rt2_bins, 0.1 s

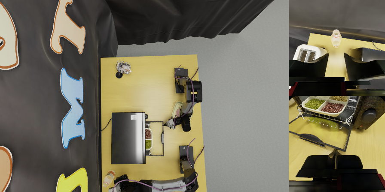R 149 43 34, 91 29 -31, 31 -95 0, 0. L 482 384 235, 83 12 -55, 15 -99 1, 56. Camera 294 -48 1384, 0 -11 -99, -100 4 0

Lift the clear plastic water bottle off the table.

0 128 128 128 128 128 128 255 128 128 128 128 128 128 90
